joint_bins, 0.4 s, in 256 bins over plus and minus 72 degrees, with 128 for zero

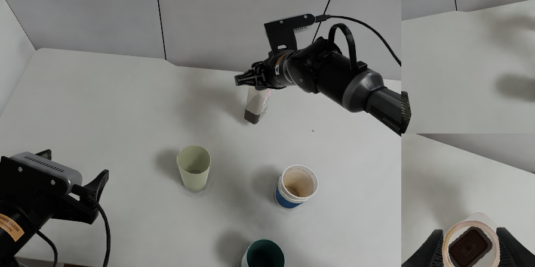R joints 32 113 -88 -17 34 21, 462 -52 191, 58 20 -79, 34 -94 1, 35. L joints -16 15 -16 6 33 -6, 180 262 249, 86 -18 -48, -23 -97 -4, 97. Camera -9 36 717, 50 5 -86, 11 -99 0

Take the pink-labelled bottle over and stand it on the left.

126 117 117 159 150 80 72 114 168 136 141 71 125 219
